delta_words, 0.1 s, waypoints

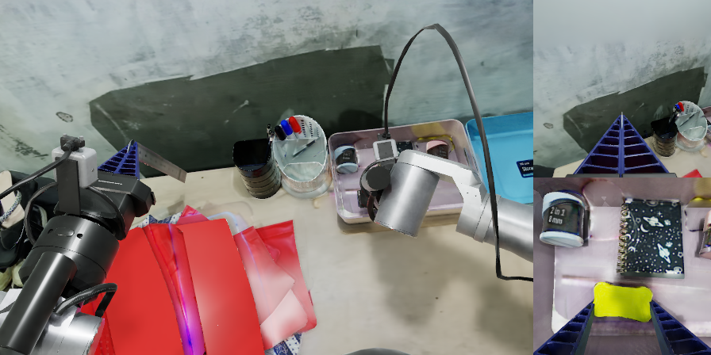R 105 839 383, -2 88 47, 100 -1 6, 66. L -291 469 324, 13 21 97, 97 19 -17, 2. Camera 864, -17 87 47, 98 19 0

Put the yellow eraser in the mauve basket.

R left 1 down 3 near 3 tipaway 0 close 12 L right 0 tipaway 0 close 2
